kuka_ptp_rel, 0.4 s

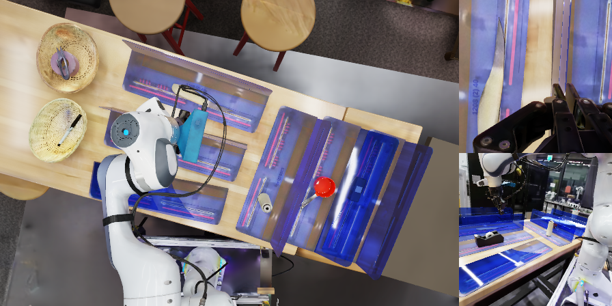R joints 12 8 -5 -110 -14 110 -64, 563 13 151, -10 -25 -96, -97 26 3, 9. Camera 650 -110 1101, -16 0 -99, 0 -100 0

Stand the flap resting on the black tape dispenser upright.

PTP_REL {A1 -0.08, A2 0.11, A3 -0.01, A4 0.14, A5 0.13, A6 -0.08, A7 -0.28}
